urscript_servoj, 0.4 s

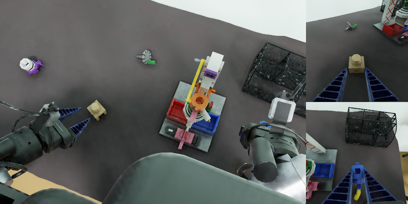R joints -25 -40 36 -137 -10 97 -40, 383 -170 173, 65 -1 -76, 7 -99 8, 25. L joints 28 61 -26 -103 33 -21 86, 273 297 64, 81 -41 -43, -45 -89 0, 41. Camera 114 21 892, 30 12 -95, 36 -93 0
servoj([-0.4303, -0.6910, 0.6241, -2.3864, -0.1677, 1.6908, -0.6895]) # right
rq_move(192) # right
servoj([0.4816, 1.0621, -0.4464, -1.7971, 0.5746, -0.3617, 1.4994]) # left
rq_move(154) # left

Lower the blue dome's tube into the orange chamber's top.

servoj([-0.6431, -0.5196, 0.6653, -2.4207, -0.2845, 1.8332, -0.7322]) # right
rq_move(217) # right
rq_move(155) # left
